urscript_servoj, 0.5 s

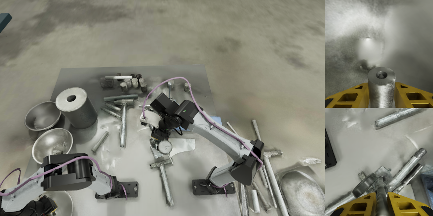R joints 51 80 86 -69 -11 -18, 178 36 259, 13 45 -88, 95 -31 -2, 12. L joints 109 94 66 -65 0 65, -89 487 92, 2 -4 -100, 70 -72 4, 24. Camera -178 14 958, 57 -1 -82, -3 -100 -1
servoj([0.8821, 1.4024, 1.4973, -1.2068, -0.1848, -0.3199]) # right
rq_move(223) # right
servoj([1.8969, 1.6408, 1.1574, -1.1333, 0.0002, 1.1303]) # left
rq_move(189) # left

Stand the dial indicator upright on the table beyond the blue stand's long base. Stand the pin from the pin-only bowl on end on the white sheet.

servoj([0.8836, 1.3881, 1.5108, -1.1613, -0.1999, -0.3207]) # right
rq_move(255) # right
servoj([1.8919, 1.6068, 1.1966, -1.1729, -0.0069, 1.1249]) # left
rq_move(221) # left
